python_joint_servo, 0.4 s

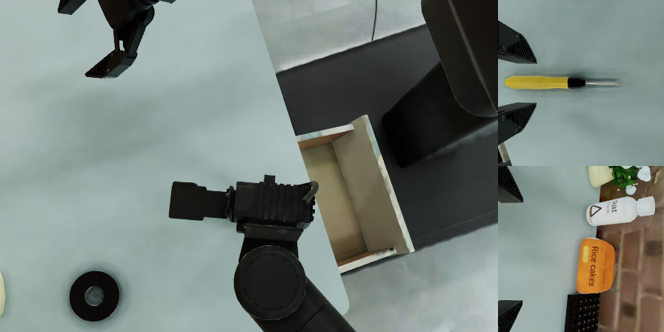R joints 13 -9 -1 -126 -7 53 4, 483 -233 108, 82 10 -56, 13 -99 2, 108. L joints -45 44 -75 -113 135 46 82, 267 106 55, 0 -2 -100, -37 -93 2, 50. Camera 305 150 905, -5 -15 -99, -96 29 0
right.servo_j([0.227, -0.152, -0.013, -2.207, -0.118, 0.920, 0.063])
right.gripper.move(0.108)
left.servo_j([-0.794, 0.769, -1.309, -1.971, 2.360, 0.809, 1.434])
left.gripper.move(0.050)

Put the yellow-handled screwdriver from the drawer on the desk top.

left.servo_j([-0.869, 0.898, -1.352, -2.222, 2.326, 0.669, 1.423])
